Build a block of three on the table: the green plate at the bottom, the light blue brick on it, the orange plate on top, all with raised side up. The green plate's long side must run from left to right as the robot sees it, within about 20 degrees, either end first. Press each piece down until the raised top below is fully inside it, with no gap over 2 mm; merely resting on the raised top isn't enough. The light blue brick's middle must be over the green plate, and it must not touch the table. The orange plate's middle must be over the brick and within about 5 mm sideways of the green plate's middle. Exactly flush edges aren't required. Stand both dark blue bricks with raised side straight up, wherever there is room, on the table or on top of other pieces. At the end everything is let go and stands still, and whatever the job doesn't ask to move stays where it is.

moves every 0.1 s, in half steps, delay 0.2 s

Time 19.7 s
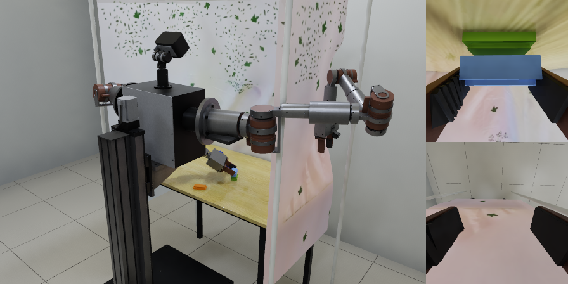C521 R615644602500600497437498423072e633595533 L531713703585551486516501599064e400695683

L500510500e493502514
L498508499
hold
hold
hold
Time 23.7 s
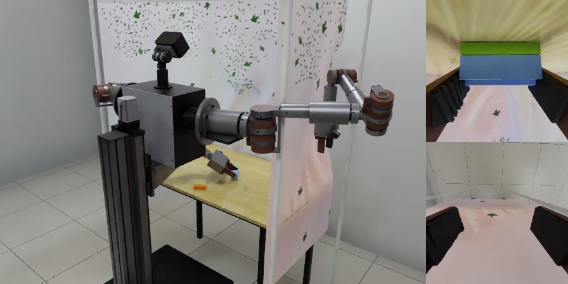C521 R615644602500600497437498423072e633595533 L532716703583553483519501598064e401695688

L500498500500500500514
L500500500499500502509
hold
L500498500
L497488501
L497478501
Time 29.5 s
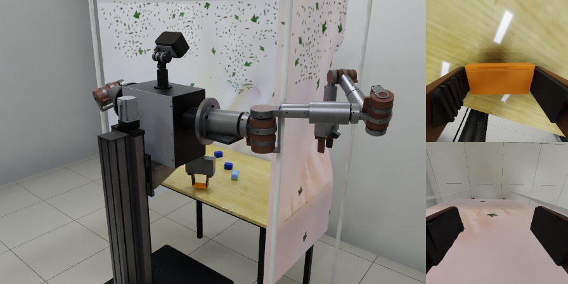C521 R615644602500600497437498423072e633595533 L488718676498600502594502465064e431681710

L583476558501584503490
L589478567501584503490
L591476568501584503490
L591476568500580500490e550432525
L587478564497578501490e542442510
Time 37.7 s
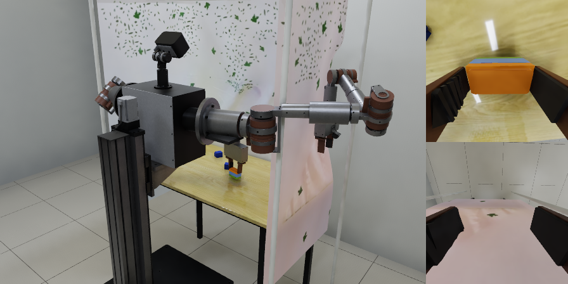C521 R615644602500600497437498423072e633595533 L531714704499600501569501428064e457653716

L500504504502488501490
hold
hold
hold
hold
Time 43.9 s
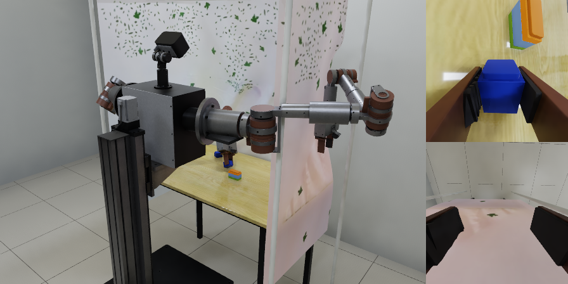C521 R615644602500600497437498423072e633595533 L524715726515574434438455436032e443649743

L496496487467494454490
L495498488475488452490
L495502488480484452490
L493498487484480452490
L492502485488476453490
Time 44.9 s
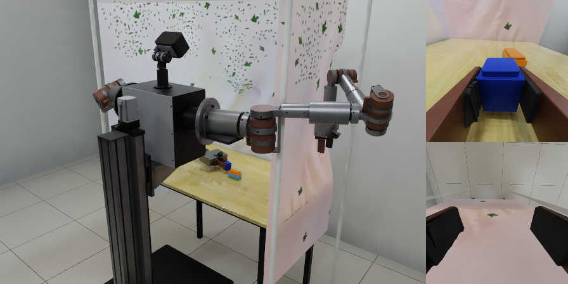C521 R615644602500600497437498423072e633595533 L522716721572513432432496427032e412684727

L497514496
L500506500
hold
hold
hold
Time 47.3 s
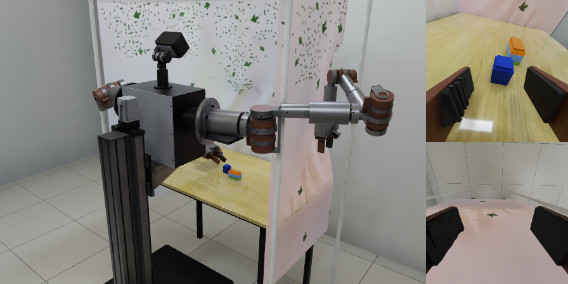C521 R615644602500600497437498423072e633595533 L514711732569549446449480416054e401686729

L496488588522456531500e521496497
L494492596519450525500
L494492600520446519500
L491492598518446509500
L488492595516446504500
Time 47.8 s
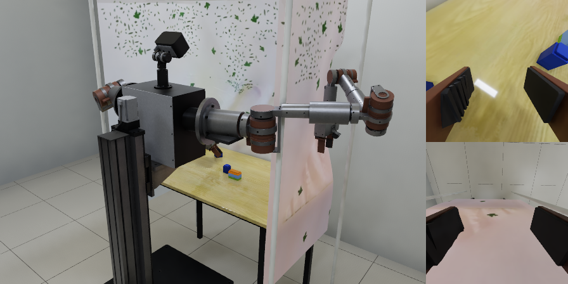C521 R615644602500600497437498423072e633595533 L512710758564576489497488401054e404685729

L485494578513454500500
L488496559511462496500
L490498538506474496500
L492498521504486497500
L495500509503494499500
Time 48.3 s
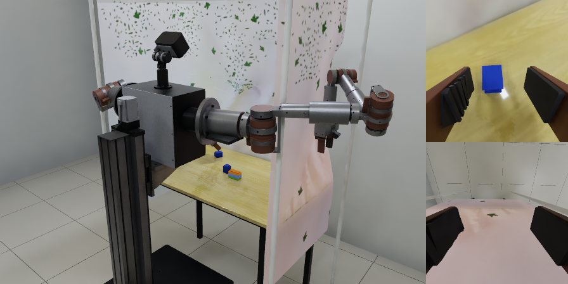C521 R615644602500600497437498423072e633595533 L509708777562575523535499406055e406688723

hold
hold
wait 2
L503514499
L505528498
L505540498498502499500
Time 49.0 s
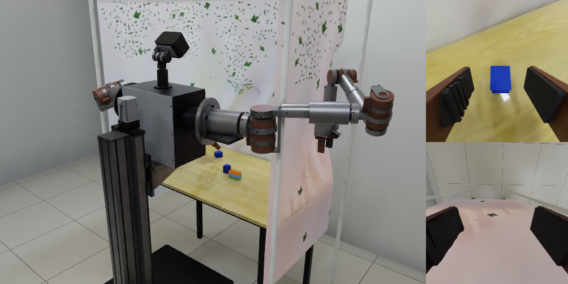C521 R615644602500600497437498423072e633595533 L509708779562574526538500408055e406688721

L505548498
L503540499
L503528499
L502520501
L500514500
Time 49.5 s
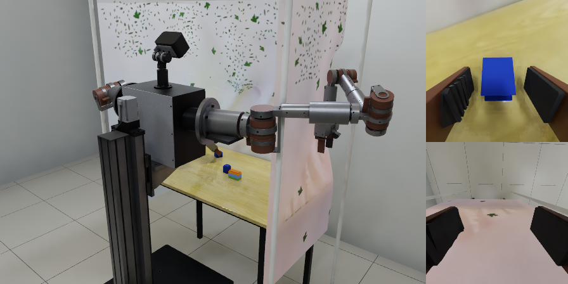C521 R615644602500600497437498423072e633595533 L511718778563574524537499407055e404690719

L500506500
hold
hold
hold
L500500500500500500467
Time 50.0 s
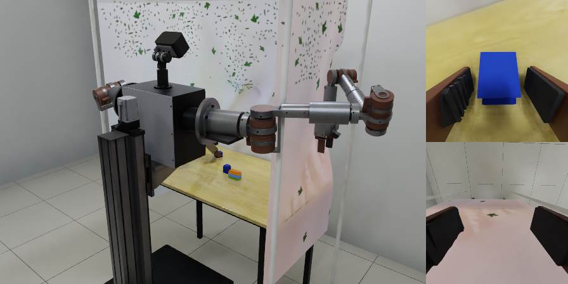C521 R615644602500600497437498423072e633595533 L511720778563574524537499407055e404690719

L500500500500500500467
L500502500500500500486
L500500500500500500490
L500500500500500500490
L501500498500500500490
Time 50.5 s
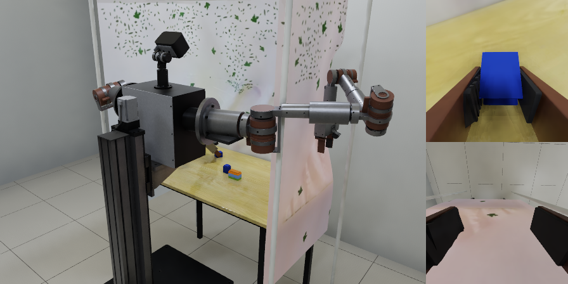C521 R615644602500600497437498423072e633595533 L511720778563574524537499407032e404690719

L500490500506508505490
L500480500511514510490
L500476500521526520490
L500476500533538528490
L502484501543552540490
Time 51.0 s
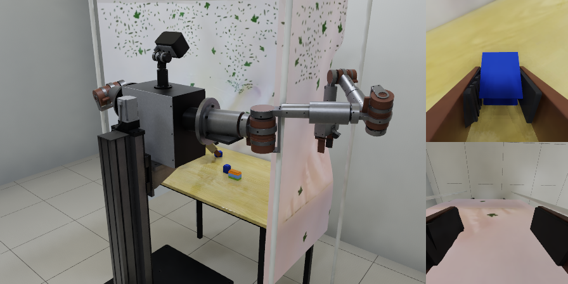C521 R615644602500600497437498423072e633595533 L510718777559578524525510404032e405687724

L502494501552564549490
L502494501554568552490
L503496499555570555490
L502494501554570557490
L502494501556568557490
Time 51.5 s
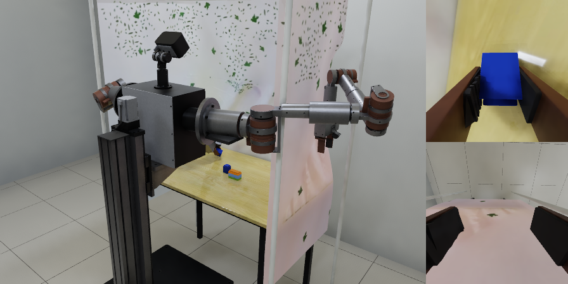C521 R615644602500600497437498423072e633595533 L510716777538586534455549425032e410677742

L504494500555566559490
L504496497553564563490
L504500500549556558490e545486487
L503506499545548554490e538504470
L502514496535534542490
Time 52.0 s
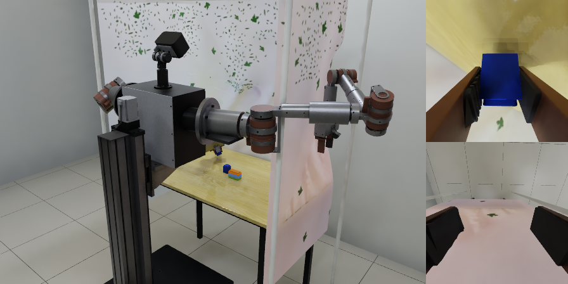C521 R615644602500600497437498423072e633595533 L510714780518577562404527495032e420666750

L502520496525524531490
L501516498513512518490
L500512500505504507490e497532465
L502504501e491532469
L496506498
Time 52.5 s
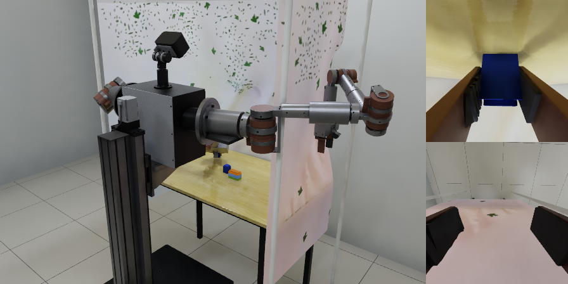C521 R615644602500600497437498423072e633595533 L510717780513566574402500517032e425666745

hold
hold
hold
L500500500500500500525
L501500498500500500525
L501498498500500500510e495522475
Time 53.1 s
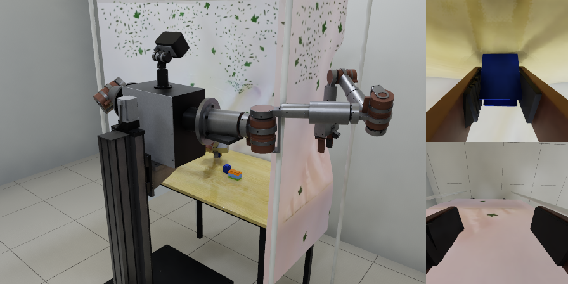C521 R615644602500600497437498423072e633595533 L510718779513567573401500517047e425670742

Le494528468
L499488493
L498468490
L495446484
L497428476e503516472
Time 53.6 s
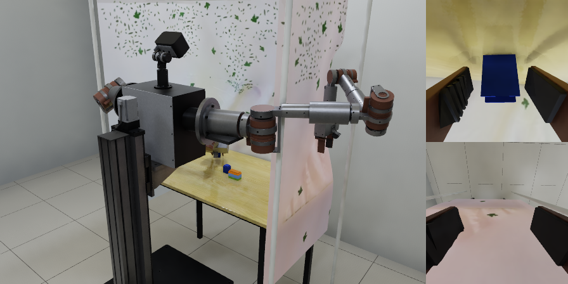C521 R615644602500600497437498423072e633595533 L510716777513568573401500517056e425672738

L500444482e504520466
L498468490
L495488497
L496496503
L496498504
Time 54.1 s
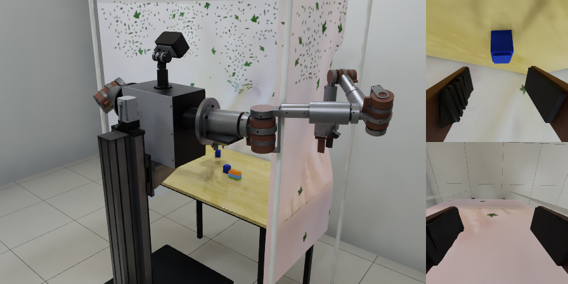C521 R615644602500600497437498423072e633595533 L510704773514568572402500518056e427672736

L496498504
L496498504
L496500503
hold
hold
hold
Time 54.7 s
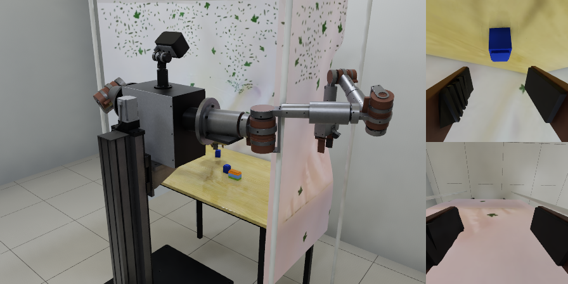C521 R615644602500600497437498423072e633595533 L509703773513567573402500518056e426673736

hold
hold
hold
hold
hold
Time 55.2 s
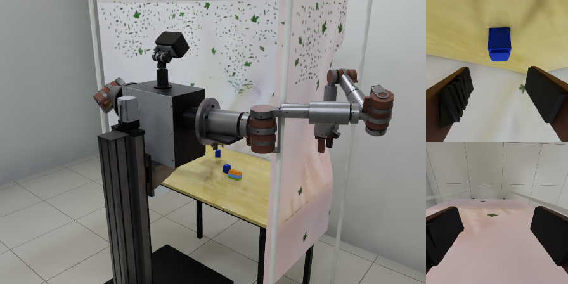C521 R615644602500600497437498423072e633595533 L509703774513567573402500517056e426673735

hold
hold
hold
hold
hold
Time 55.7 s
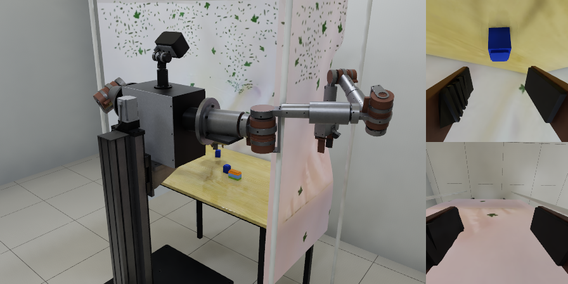C521 R615644602500600497437498423072e633595533 L509703774513567573402500517056e426673735

hold
hold
hold
hold
hold
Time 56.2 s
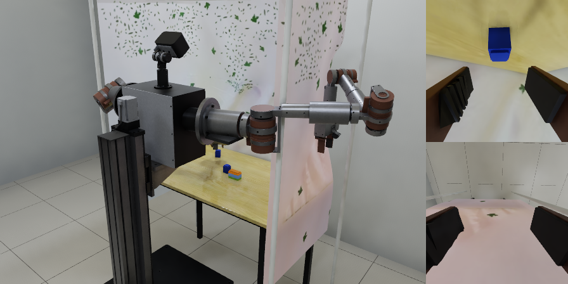C521 R615644602500600497437498423072e633595533 L509703774513567573402500517056e426673735

done
